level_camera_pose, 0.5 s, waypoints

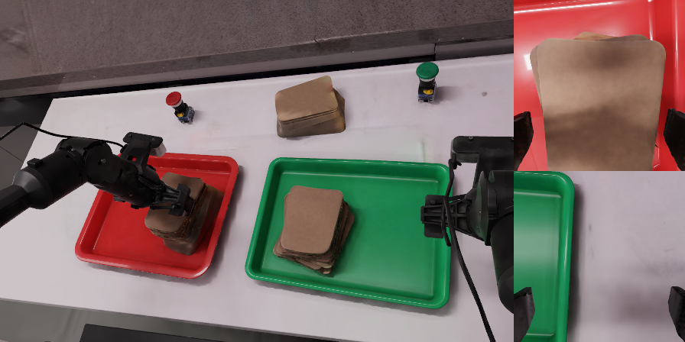R 124 586 232, 7 93 35, 98 0 -19, 99. L -383 629 355, 6 99 16, 94 0 -35, 99. Camera 716, -27 82 51, 95 31 0
R531647308507593535598500481099 L404657339506599516594500465099

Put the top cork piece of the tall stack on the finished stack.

R531647308507594535598500481100 L404658339506599516594500465077
